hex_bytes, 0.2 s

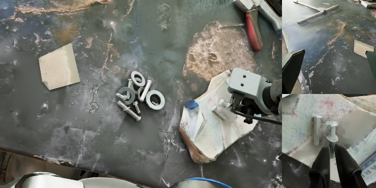R 508 665 50, -13 98 -14, 45 18 88, 7. L -66 569 114, 70 28 65, 69 -4 -72, 82. Camera 705, 39 92 10, 92 -39 0

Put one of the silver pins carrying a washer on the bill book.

7E380781E827803815FFF800800800800800800000
